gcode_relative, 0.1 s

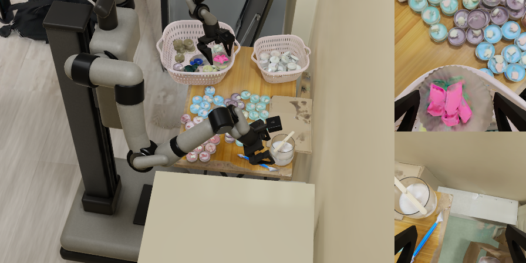R 562 -181 184, 65 17 -74, 26 -97 1, 89. L 343 235 137, 34 -34 -88, -71 -71 1, 75. Base. Camera 560 -1401 1782, -11 61 -78, 98 18 0

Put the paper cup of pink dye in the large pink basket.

T1 G91 G1 X0.0 Y0.0 Z0.0 A0.0 B0.0 C0.0 S89.9
T2 G91 G1 X-13.0 Y9.8 Z-1.2 A0.0 B0.4 C-0.5 S72.6
M100 (base) 0.0 0.0 -0.1
